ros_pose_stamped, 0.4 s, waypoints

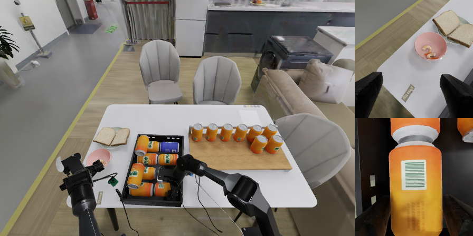R 249 108 46, -19 32 -93, 97 -4 -22, 66. L 241 464 229, 50 43 -75, 65 -76 -1, 83. Camera -82 75 895, 70 0 -71, 1 -100 1
right_pose: {position: {x: 0.2489, y: 0.1077, z: 0.0458}, orientation: {x: -0.722, y: -0.665, z: -0.039, w: 0.188}}
right_gripper: {position: 0.0655}
left_pose: {position: {x: 0.2411, y: 0.4644, z: 0.2288}, orientation: {x: -0.879, y: -0.320, z: -0.330, w: 0.126}}
left_gripper: {position: 0.0832}

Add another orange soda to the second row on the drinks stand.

right_pose: {position: {x: 0.2622, y: 0.1035, z: 0.1154}, orientation: {x: -0.724, y: -0.655, z: -0.105, w: 0.191}}
right_gripper: {position: 0.0244}
left_pose: {position: {x: 0.2413, y: 0.4642, z: 0.2288}, orientation: {x: -0.879, y: -0.320, z: -0.330, w: 0.126}}
